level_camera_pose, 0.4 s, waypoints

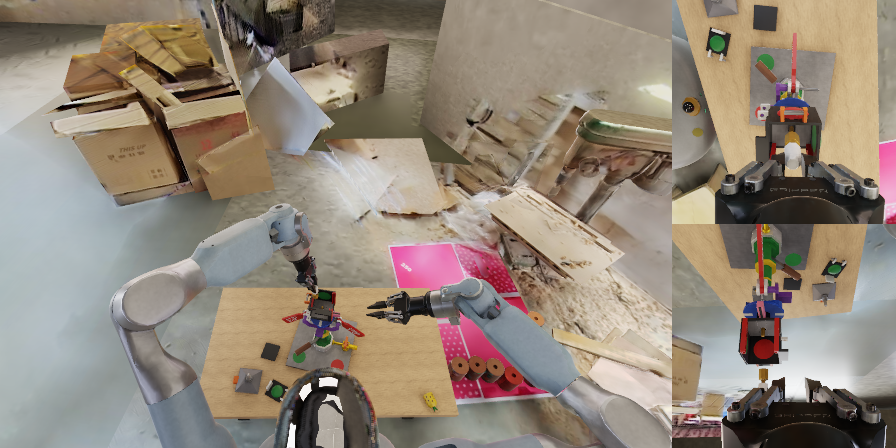R 121 896 476, -85 50 15, -18 -2 -98, 22. L -45 914 561, 25 97 -4, 17 0 98, 18. Camera 1676, 2 74 68, 100 -2 0
R530724369415550515482498402022 L489729390525597496517500598018

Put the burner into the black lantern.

L494736390526597496517499598000
